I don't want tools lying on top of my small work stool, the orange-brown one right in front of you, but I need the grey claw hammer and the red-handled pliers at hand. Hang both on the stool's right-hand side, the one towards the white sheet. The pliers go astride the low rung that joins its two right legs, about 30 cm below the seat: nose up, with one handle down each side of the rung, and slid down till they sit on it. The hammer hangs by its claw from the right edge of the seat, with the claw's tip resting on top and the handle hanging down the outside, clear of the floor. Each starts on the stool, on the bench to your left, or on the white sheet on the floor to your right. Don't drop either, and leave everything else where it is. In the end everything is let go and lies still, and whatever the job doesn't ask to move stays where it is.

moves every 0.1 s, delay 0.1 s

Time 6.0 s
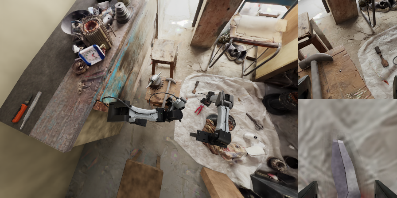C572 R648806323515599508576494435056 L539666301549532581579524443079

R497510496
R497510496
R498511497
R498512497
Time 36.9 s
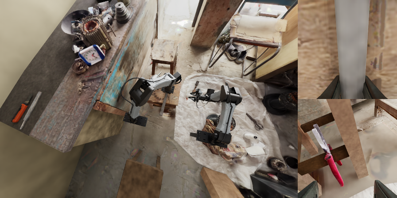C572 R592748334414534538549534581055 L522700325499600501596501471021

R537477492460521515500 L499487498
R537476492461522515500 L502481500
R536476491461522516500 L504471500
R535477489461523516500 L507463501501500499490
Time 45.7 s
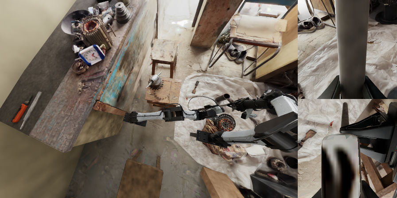C572 R635685290462590523415476454029 L629711292585526546543519412021

R500498501 L498508500
R500498501 L498508500
R500498501 L498508499
L498508500
L498508500
L498508500
L498508499
L498507500
L498507500
L498507500
L498507500499500502536
L498507499499500502536
L498506500499500502527
R498503498501497499490 L501494500
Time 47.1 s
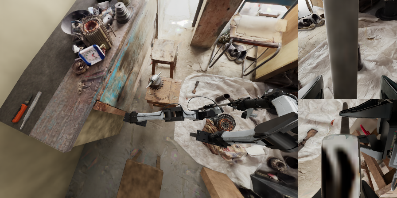C572 R635684291462589525413475457029 L628718292583530546542520411055

R498505496500496499490 L504482500500500496500
R499505496500496499490 L505480500500500495500
R499505496500497499490 L505481500500500496500
R499505496 L494478494500500496500
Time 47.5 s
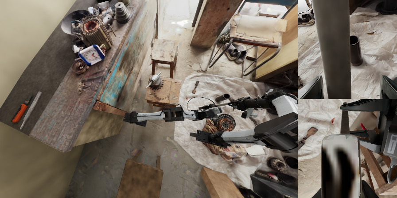C572 R635684291462589525414475456029 L628718292583531546542520411055

R499504496 L483475487500500496500
R500503498 L471467487500499496500
R502501500 L468453491500498494500
R502501500 L467439516499495494500
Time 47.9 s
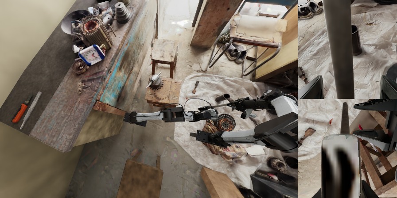C572 R635685290461589525414475455029 L616720287581537545539523411055

L467433540498491496500
R495502502500490498490 L465435556497489498500
R488503504501480496490 L459444565496488502500
R483503505503472495490 L451458562495488506500
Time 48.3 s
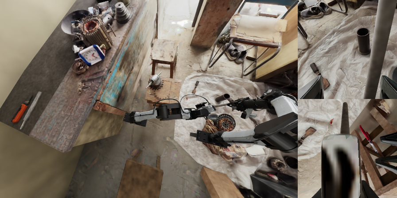C572 R634685290462589524416477451029 L606703297578537550546520414055

R480503506503468496490 L448469554494490509500
R481504505503466497490 L448474547494491510500
R482505504503466497490 L447474546494491510500
R483506504502465497490 L446473547494490509500
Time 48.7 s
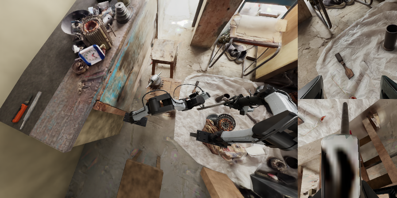C572 R627685293460590516438486423029 L588690318567545560557520421055

R483507503502465497490 L445472548494489509500
R483507502502465498490 L444471547494489509500
R484506502502465498490 L444472545494489510500
R484506502501465498490 L443473545493489510500
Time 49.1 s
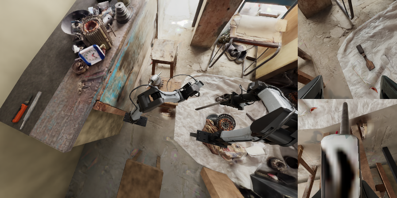C572 R622686294460591508464492407029 L574680334556550566566521428055

R484506502501465498490 L444474545493490510500
R484507501501465498490 L446472547493490509500
R484507500501465499490 L448466548494491508500
R485506499501465499490 L449463546495491507500
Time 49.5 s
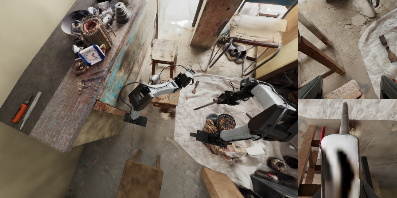C572 R616687296462592498502498400029 L554671353540559570575522438055

R486506499501464499490 L447462544495492507500
R486506500501464499490 L445463540494493508500
R486506500501464499490 L443463538494493508500
R486506500501464499490 L445466531494494507500
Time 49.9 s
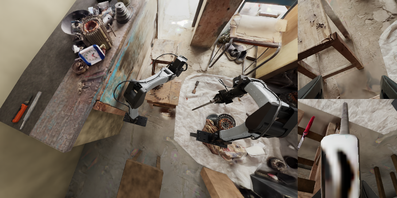C572 R611688297464593491532503405029 L540662368530563572581523446055

R487506500501464499490 L449469525494495506500
R487506501501464498490 L461477514494498505500
R488506501500464498490 L472481508495500504500
R488506502501464498490 L485488500497502503500
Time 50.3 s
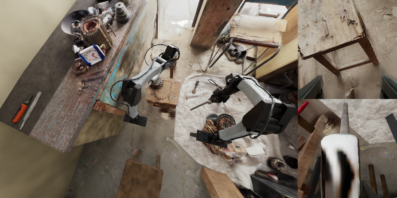C572 R605688299470594484567508426029 L523653379520567571585525453055

R489505502501464498490 L493492497498503502500
R490505502501464498490 L497493497499503501500
R490505503501464497490 L497491498
R490506504501464497490 L497490499
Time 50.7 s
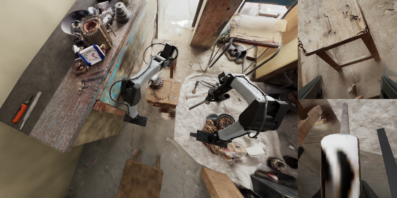C572 R600689301476595481586511450029 L523653378520569569584525452055

R490506504501464497490 L497490499
R491506504500464497490 L497489500
R491506505501464497490 L498489501
R492506506501464496490 L500491501
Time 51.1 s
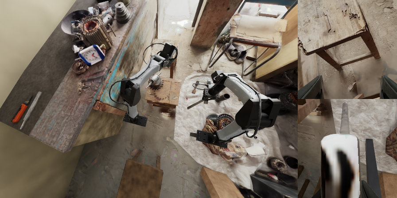C572 R595689304485597478598512488029 L522652378520570569583525450055

R491505506501464496490 L500496501
R491505508502464496490
R491505509502464496490 L500502500
R491506510502463496490
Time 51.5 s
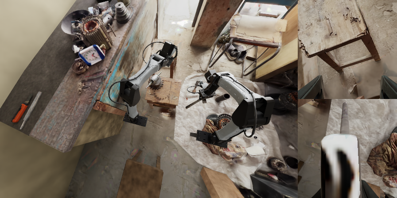C572 R589689305493597479597512523029 L522650378521569570583525450055

R491506511502463495490 L500502500
R491506512503463495490
R491505514503463495490 L500502500
R490505515504464495490
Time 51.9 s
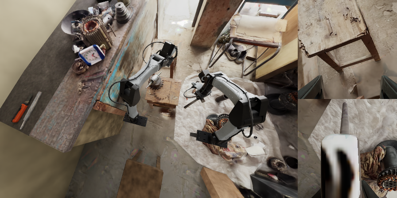C572 R584689307501598481583510555029 L522650378521569570583525450055

R489505517504464494490
R487505517504463494490 L500502500
R486505517504463494490 L500502500
R484504518504463493490
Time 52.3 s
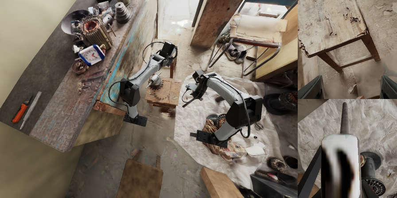C572 R578689310507599486558507581029 L522650378521569570583525450055

R482504518504464493490
R470505521504469493490
R459507523503475494490
R459510522503484495490
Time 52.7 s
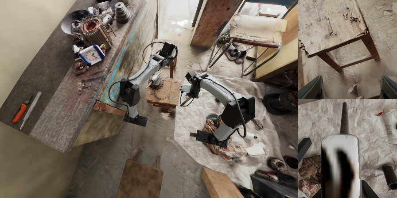C572 R570689313512599492532504595029 L522650378521569570583525450055

R466511517502491495490
R486509510501497495490
R498507507500500495490
R505505505500501495490
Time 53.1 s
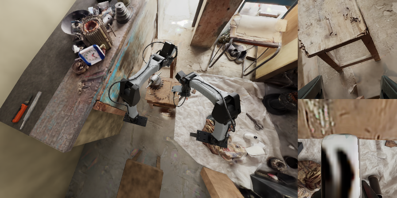C572 R557691317513599495520502598029 L522650378521569570583525450055

R506504506501501495490
R505505506501501495490
R505505507501501495490
R505504506501501496490
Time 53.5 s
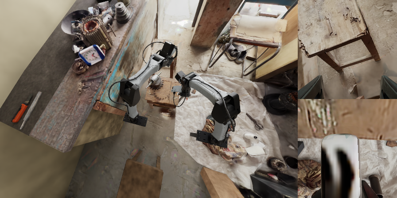C572 R557691317513599495520503598029 L522650378521569570583525450055

R504503504501501496490
R503500502
R502499502
hold
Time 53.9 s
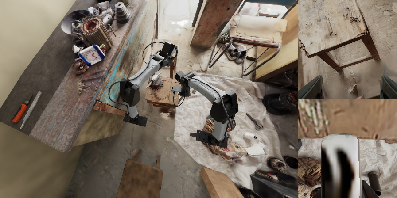C572 R558692318517599495521501598029 L522650378521569570583525450055

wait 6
R498503500
R497506500
R496508501
R495509502
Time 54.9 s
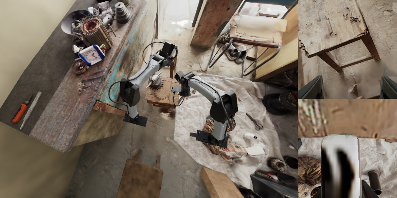C572 R558693318518598494521502598029 L522650378521569570583525450055

R496510502501500502490
R497510503
R497509502502500502490
R497512499
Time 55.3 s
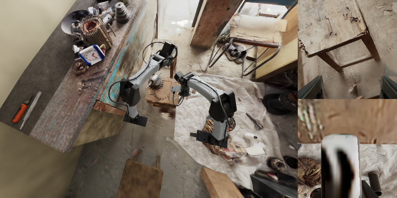C572 R557695319517598496521500598029 L522650378521569569583525450055

R498514497500500502490
R499513497
R499513498
R498513498
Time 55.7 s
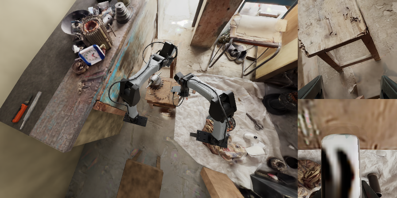C572 R558697319517599496521500598029 L522650378521569569583525450055

R498513498
R498514497
R498515497
R498514497
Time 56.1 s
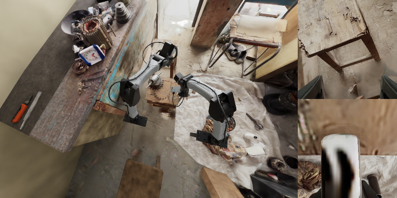C572 R557699319517599497521500598029 L522650378521569569583525450055

R499514497
R499514497
R499513497
R499513497
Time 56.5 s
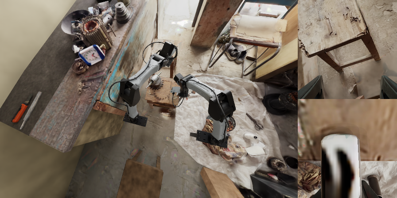C572 R558700319517599497521500598029 L522650378521569569583525450055

R498513497
R498513497
R498513497
R500500500500500500490
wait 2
R498501501
R498502501501500502490
R498504500
R498504501501500503533
R499503501501500502533
R499503501501500502527
R500503498
R501503498
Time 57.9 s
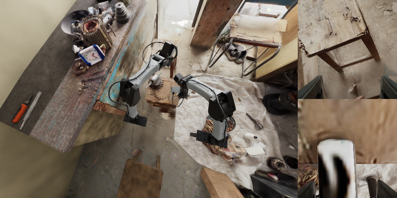C572 R557701320516599498521499598060 L522650378521569569583525450055

R501501498
R499493499
R498486500
R496472500
